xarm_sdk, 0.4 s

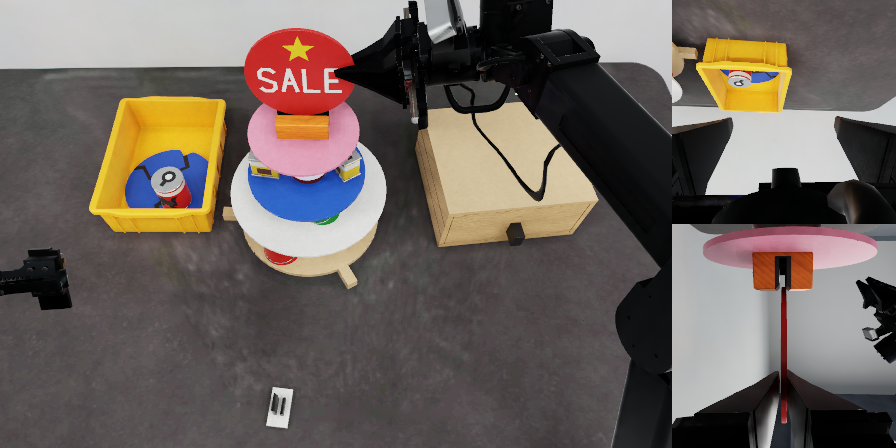R 448 -14 324, 2 99 -16, -100 2 0, 4. L 257 340 233, 70 6 -71, -9 100 0, 84. Camera 6 -3 734, 51 0 -86, -1 -100 -1
right.set_servo_cartesian([447.6, -13.6, 324.3, 178.4, 80.9, -92.8])
right.set_gripper_position(37)
left.set_servo_cartesian([256.5, 340.0, 233.3, 179.9, 44.9, -175.1])
left.set_gripper_position(809)

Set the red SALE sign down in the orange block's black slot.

right.set_servo_cartesian([447.6, -12.7, 307.3, 174.5, 80.6, -96.7])
right.set_gripper_position(0)
left.set_servo_cartesian([256.5, 340.0, 233.2, 180.0, 44.9, -175.2])
left.set_gripper_position(811)
